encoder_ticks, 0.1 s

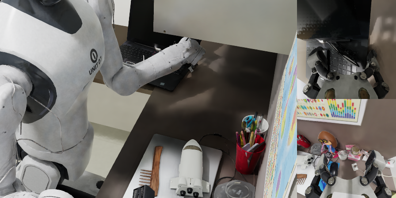R joints -85 -76 122 -127 -50 -27 60, 459 -347 276, 94 25 -25, 25 -97 1, 120. L joints 65 -93 -145 -86 137 25 -66, 206 680 32, -28 72 -64, 89 -6 -45, 120. Camera 536 -710 967, -26 72 -64, 94 34 0
1075,1178,3431,598,1484,1746,2734,120,2790,985,395,1067,3603,2327,1294,120

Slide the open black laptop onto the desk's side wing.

1075,1178,3431,598,1484,1746,2734,120,2799,991,378,1061,3606,2331,1295,120
